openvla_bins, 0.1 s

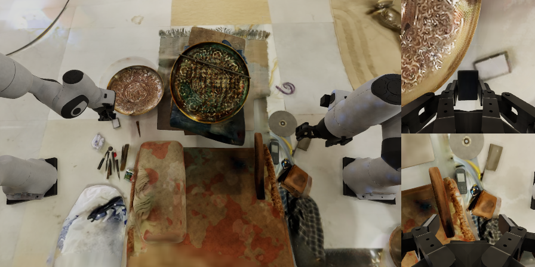R 368 24 726, 0 33 94, 97 21 -8, 85. L -454 -93 1103, 2 34 94, 2 94 -34, 29. Camera 1017, -1 -34 -94

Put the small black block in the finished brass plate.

128 128 128 128 128 128 255 129 125 122 128 128 128 0
